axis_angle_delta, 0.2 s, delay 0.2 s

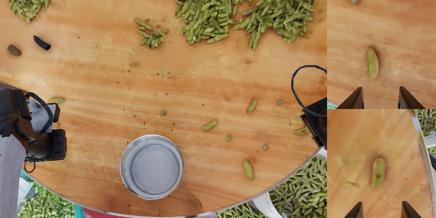R 354 -280 64, 4 2 -100, -90 -44 -4, 33. L 298 342 71, 5 0 -100, 10 -99 1, 32. Camera 192 28 836, 26 6 -96, 2 -100 -6

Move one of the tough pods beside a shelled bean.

right position: 0.4 -0.1 -1.1; rotation: -0.16 0.49 -0.86 4.8; gripper: 3.2
left position: -0.5 0.6 -1.8; rotation: -0.15 0.97 0.21 3.0; gripper: 3.2
